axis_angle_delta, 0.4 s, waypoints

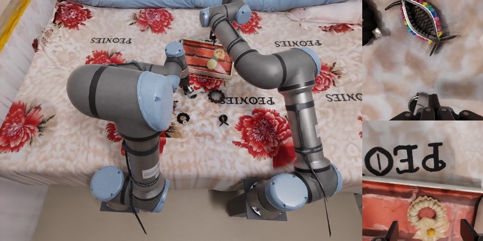R 834 -140 68, -4 0 -100, -6 -100 0, 79. L 506 49 38, 4 -17 -98, 76 65 -8, 2. Camera -124 43 932, 46 2 -89, 5 -100 0

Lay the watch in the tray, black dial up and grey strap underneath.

left position: 2.2 -6.9 7.4; rotation: -0.13 -0.29 -0.95 15.7; gripper: 4.2
